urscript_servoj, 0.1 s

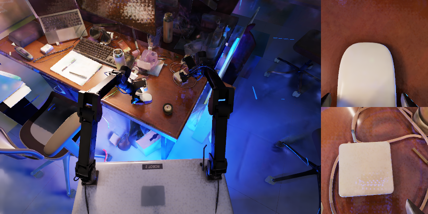R joints 3 129 114 -40 -16 -21, 573 -230 74, 53 30 -80, 48 -88 -1, 84. L joints -18 131 110 -52 31 62, 452 62 25, 4 -55 -83, -99 -10 2, 71. Camera -177 -33 886, 54 -2 -84, -4 -100 0
servoj([0.0476, 2.2477, 1.9922, -0.6899, -0.2793, -0.3674]) # right
rq_move(11) # right
servoj([-0.3178, 2.2913, 1.9181, -0.9127, 0.5413, 1.0840]) # left
rq_move(49) # left

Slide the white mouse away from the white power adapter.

servoj([-0.3297, 2.3010, 1.9090, -0.8816, 0.5388, 1.0711]) # left
rq_move(47) # left
